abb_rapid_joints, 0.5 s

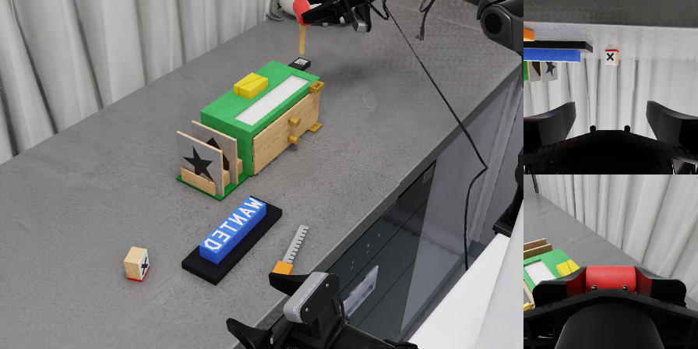R joints -17 115 -103 74 65 85, 526 -264 230, 64 71 -29, 76 -64 10, 56. L joints 0 0 1 8 12 -9, 184 303 105, 99 2 -14, -2 100 -3, 89. Camera -188 752 806, 49 -60 -63, -78 -63 0
T_ROB_R: MoveAbsJ [-16.6,114.8,-102.7,74.2,64.6,85.3], vmax, fine, tool0;
T_ROB_R: g_MoveTo 55.6;
T_ROB_L: MoveAbsJ [-0.2,-0.3,1.5,7.5,11.7,-9.3], vmax, fine, tool0;
T_ROB_L: g_MoveTo 88.6;

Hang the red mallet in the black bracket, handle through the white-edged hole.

T_ROB_R: MoveAbsJ [-17.5,114.8,-102.8,79.6,66.5,89.1], vmax, fine, tool0;
T_ROB_R: g_MoveTo 14.3;
